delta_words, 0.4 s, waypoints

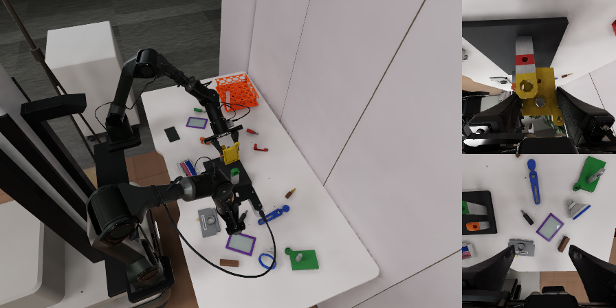R 3 809 395, 16 98 6, 35 0 -94, 99. L -5 857 703, 36 66 -66, 91 -9 40, 60. Camera 959, 0 78 63, 100 0 0

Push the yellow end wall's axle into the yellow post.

R right 0 L left 15 down 21 away 1 tipnear 3 cw 1 tipleft 4 close 40
